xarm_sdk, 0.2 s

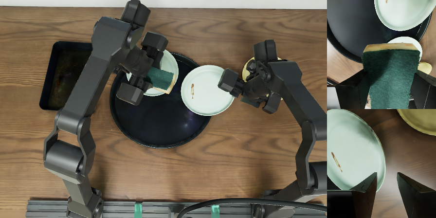R 348 -194 93, 15 19 -97, -37 -90 -23, 28. L 346 72 223, 4 -36 -93, 89 -40 20, 39. Camera 22 42 900, 33 0 -94, 1 -100 0
right.set_servo_cartesian([348.0, -193.8, 92.9, -166.8, -3.7, -23.4])
right.set_gripper_position(272)
left.set_servo_cartesian([346.3, 72.1, 222.9, 168.1, 17.6, 62.2])
left.set_gripper_position(381)

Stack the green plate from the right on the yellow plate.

right.set_servo_cartesian([348.6, -192.3, 88.0, -167.2, -4.4, -23.3])
right.set_gripper_position(281)
left.set_servo_cartesian([346.3, 72.2, 223.2, 168.1, 17.6, 62.2])
left.set_gripper_position(0)
